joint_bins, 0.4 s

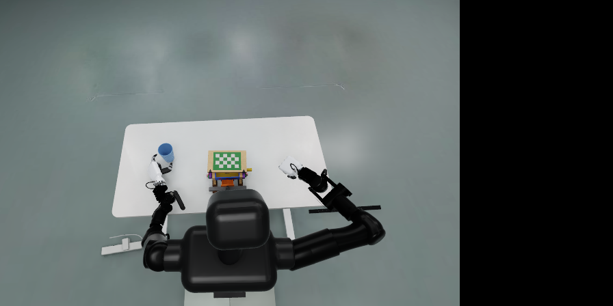R joints 77 -74 -1 105 -115 16 10, 387 -286 170, -10 14 -98, 81 58 0, 8, tips -44 127 181, -48 160 201, -49 123 148, -68 130 138, -88 137 128. L joints -19 6 -71 -49 96 38 6, 531 360 54, 88 -41 -25, 47 84 26, 87, tips 34 90 187, 33 206 193, 43 125 148, 65 130 140, 85 134 133. Camera -90 -7 1309, 47 0 -88, -1 -100 0

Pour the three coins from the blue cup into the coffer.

128 128 128 128 128 128 128 14 128 128 128 128 128 128 128 128 128 128 128 128 128 128 128 117 122 127 146 126 128 121 247 128 128 128 128 128 128 128 128 128 128 128 128 128 128 128
